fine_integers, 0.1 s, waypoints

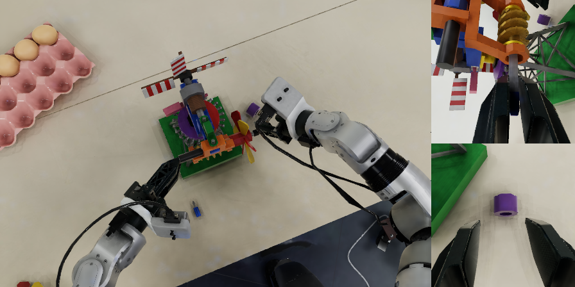R 379 -129 35, 58 41 -71, 57 -82 -1, 39. L 324 58 114, 58 -80 -17, -25 2 -97, 8. Camera 141 53 829, 26 -9 -96, -33 -94 0
37942,-12936,3536,-25838,-7966,-10594,3904,32423,5776,11363,-8807,20287,-18248,782

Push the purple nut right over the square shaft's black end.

38224,-13109,3624,-25873,-7927,-10685,3776,32410,5769,11336,-8831,20257,-18278,0
